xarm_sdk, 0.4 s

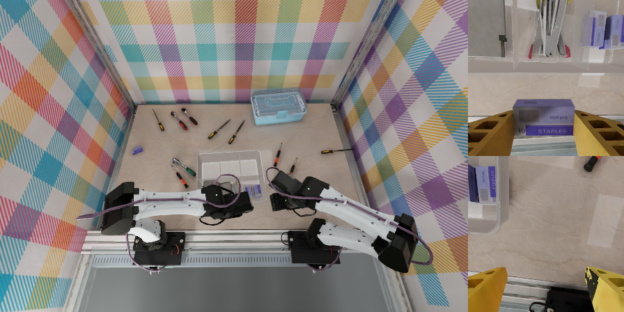R 127 -190 111, 25 4 -97, 16 -99 0, 73. L 99 29 104, 28 -14 -95, 10 -98 17, 50. Camera -162 6 950, 51 0 -86, 0 -100 -1
right.set_servo_cartesian([126.6, -190.4, 110.6, 179.9, -14.7, 9.0])
right.set_gripper_position(668)
left.set_servo_cartesian([99.2, 29.3, 104.4, 169.8, -14.9, 8.5])
left.set_gripper_position(453)

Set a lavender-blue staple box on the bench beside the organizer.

right.set_servo_cartesian([126.7, -190.4, 110.6, 180.0, -14.7, 9.0])
right.set_gripper_position(676)
left.set_servo_cartesian([95.4, 35.7, 44.0, 175.9, -12.1, 6.4])
left.set_gripper_position(358)
